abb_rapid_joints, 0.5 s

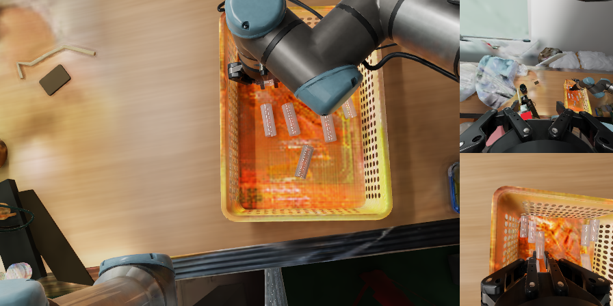R joints 125 -54 82 -118 -89 -140, 488 128 59, -1 0 -100, -7 -100 0, 21. L joints 0 -87 -27 -158 62 -90, 258 619 707, 47 -4 -88, 0 -100 4, 88. Camera 220 114 906, 17 12 -98, -14 -98 -15
T_ROB_R: MoveAbsJ [125.3,-54.2,82.3,-117.9,-89.5,-140.4], vmax, fine, tool0;
T_ROB_R: g_MoveTo 20.7;
T_ROB_L: MoveAbsJ [0.0,-87.3,-27.2,-157.7,62.2,-90.0], vmax, fine, tool0;
T_ROB_L: g_MoveTo 87.6;

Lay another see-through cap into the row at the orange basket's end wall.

T_ROB_R: MoveAbsJ [125.0,-53.6,81.6,-118.0,-89.7,-137.7], vmax, fine, tool0;
T_ROB_R: g_MoveTo 0.0;
